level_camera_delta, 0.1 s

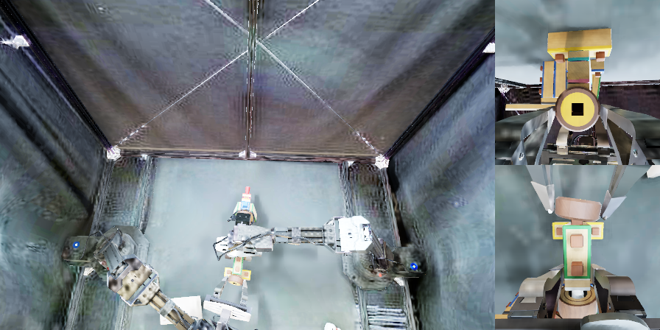R -8 1125 204, 0 100 -9, -99 1 12, 31. L -20 1127 122, 22 46 86, -97 0 25, 51. Camera 1246, 2 90 44, 100 -2 0

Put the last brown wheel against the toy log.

R503501486497499499469 L509509510505492498460
